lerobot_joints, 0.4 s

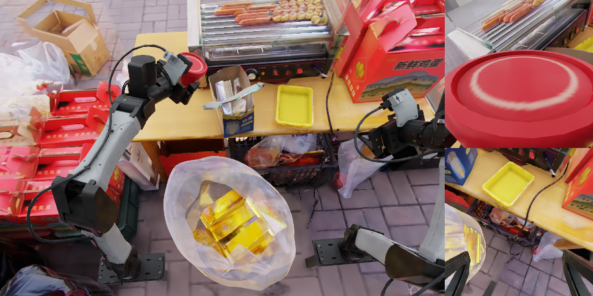R joints -22 67 92 -78 -26 -39, 257 -372 241, 66 21 -72, 40 -91 10, 97. L joints -19 104 99 -19 16 23, 503 127 222, 74 -55 -39, -66 -71 -25, 87. Camera -87 42 816, 48 -1 -88, -7 -100 -2
{"right_j1.pos": -22.1, "right_j2.pos": 67.0, "right_j3.pos": 91.6, "right_j4.pos": -78.3, "right_j5.pos": -26.1, "right_j6.pos": -39.2, "right_grip.pos": 99, "left_j1.pos": -19.1, "left_j2.pos": 103.7, "left_j3.pos": 99.0, "left_j4.pos": -19.0, "left_j5.pos": 16.1, "left_j6.pos": 22.7, "left_grip.pos": 89}

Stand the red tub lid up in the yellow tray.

{"right_j1.pos": -22.1, "right_j2.pos": 67.0, "right_j3.pos": 91.6, "right_j4.pos": -78.3, "right_j5.pos": -26.1, "right_j6.pos": -39.2, "right_grip.pos": 100, "left_j1.pos": -29.4, "left_j2.pos": 102.4, "left_j3.pos": 99.7, "left_j4.pos": -8.3, "left_j5.pos": 3.7, "left_j6.pos": 6.2, "left_grip.pos": 84}
